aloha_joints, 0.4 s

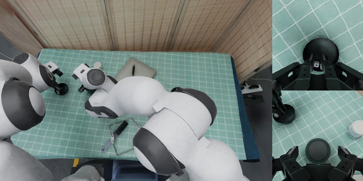R joints 34 40 11 -107 -15 176 -42, 517 290 94, 31 40 -86, 79 -61 0, 85. L joints 11 29 13 -124 -13 151 28, 503 492 31, 0 0 -100, -62 -79 1, 17. Camera 164 6 885, 36 0 -93, 2 -100 1
[0.199, 0.505, 0.231, -2.164, -0.234, 2.643, 0.489, 0.19, 0.602, 0.695, 0.186, -1.864, -0.269, 3.068, -0.725, 1.00]

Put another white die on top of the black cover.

[0.216, 0.507, 0.228, -2.170, -0.239, 2.654, 0.508, 0.20, 0.593, 0.537, 0.189, -2.029, -0.251, 3.005, -0.641, 0.56]
